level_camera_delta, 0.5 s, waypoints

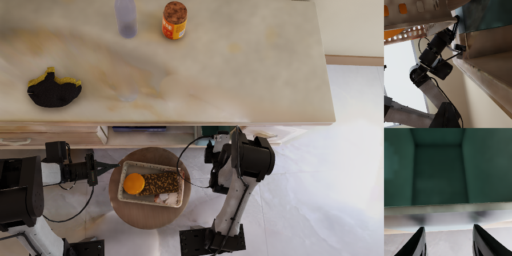R 248 1082 237, 0 68 73, 100 -4 3, 40. L -116 961 123, 95 23 20, -17 -16 97, 0. Camera 1211, 14 96 26, 99 -14 0

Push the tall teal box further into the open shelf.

R495491543516499504501 L500500500500500500500
